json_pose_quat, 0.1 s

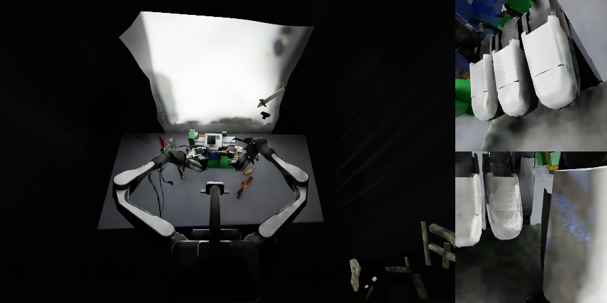R 503 -58 136, 77 54 -34, 43 -4 90, 14, tips 39 93 67, 43 53 72, 26 76 4, 40 74 -8, 53 73 -26. L 514 70 152, 92 -21 -32, -38 -52 -76, 0, tips 37 -85 66, 35 -59 67, 20 -73 12, 33 -72 -2, 47 -71 -16. Camera -172 -18 1301, 51 -3 -86, -1 -100 2
{"right": {"position": [0.503, -0.058, 0.136], "rotation": [0.192, 0.475, 0.667, 0.541], "gripper": 0.014, "thumb": [0.039, 0.093, 0.067], "index": [0.043, 0.053, 0.072], "middle": [0.026, 0.076, 0.004], "ring": [0.040, 0.074, -0.008], "little": [0.053, 0.073, -0.026]}, "left": {"position": [0.514, 0.070, 0.152], "rotation": [0.201, -0.679, 0.444, -0.549], "gripper": 0.000, "thumb": [0.037, -0.085, 0.066], "index": [0.035, -0.059, 0.067], "middle": [0.020, -0.073, 0.012], "ring": [0.033, -0.072, -0.002], "little": [0.047, -0.071, -0.016]}}

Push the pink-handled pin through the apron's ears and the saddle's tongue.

{"right": {"position": [0.505, -0.055, 0.135], "rotation": [0.137, 0.517, 0.678, 0.504], "gripper": 0.000, "thumb": [0.040, 0.094, 0.067]}, "left": {"position": [0.512, 0.066, 0.153], "rotation": [0.197, -0.677, 0.442, -0.555]}}
